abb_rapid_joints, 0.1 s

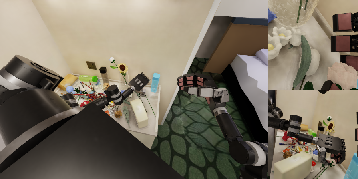R joints 134 -98 -114 -84 20 36 61, 545 75 414, 10 83 54, 54 41 -73, 83, tips -31 89 164, -3 175 199, -8 200 174, -6 219 146. L joints 63 69 116 82 42 -21 132, 657 393 82, 50 -60 -62, -74 -67 5, 29, tips -23 -99 155, -27 -142 157, -40 -145 120, -39 -163 94. Torso joints 59. Base. Head 39 49. Camera 99 39 819, 52 41 -75, 63 -78 0
T_ROB_R: MoveAbsJ [133.6,-97.8,-113.9,-83.6,19.8,36.1,60.8], vmax, fine, tool0;
T_ROB_R: g_MoveTo 82.8;
T_ROB_R: Set_thumb [-30.8,88.5,164.0];
T_ROB_R: Set_index [-2.8,175.4,198.7];
T_ROB_R: Set_middle [-8.3,199.6,174.4];
T_ROB_R: Set_ring [-5.8,219.4,145.8];
T_ROB_L: MoveAbsJ [63.5,69.0,116.5,82.3,42.2,-21.4,131.7], vmax, fine, tool0;
T_ROB_L: g_MoveTo 29.1;
T_ROB_L: Set_thumb [-22.9,-98.9,155.2];
T_ROB_L: Set_index [-27.4,-141.7,157.2];
T_ROB_L: Set_middle [-40.5,-145.1,120.3];
T_ROB_L: Set_ring [-39.3,-162.8,93.7];
Set_torso [58.5];
Set_base [0.0,0.0,0.0];
Set_head [38.9,48.7];

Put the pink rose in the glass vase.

T_ROB_R: g_MoveTo 82.5;
T_ROB_R: Set_thumb [-31.2,88.4,164.1];
T_ROB_R: Set_index [-3.2,175.2,198.5];
T_ROB_R: Set_middle [-8.6,199.4,174.3];
T_ROB_R: Set_ring [-6.1,219.2,145.6];
T_ROB_L: MoveAbsJ [62.9,66.4,117.8,87.6,34.4,-25.6,137.2], vmax, fine, tool0;
T_ROB_L: g_MoveTo 28.1;
T_ROB_L: Set_thumb [-22.8,-98.9,155.3];
T_ROB_L: Set_index [-27.5,-142.4,157.8];
T_ROB_L: Set_middle [-40.5,-145.2,120.4];
T_ROB_L: Set_ring [-39.2,-163.4,94.1];
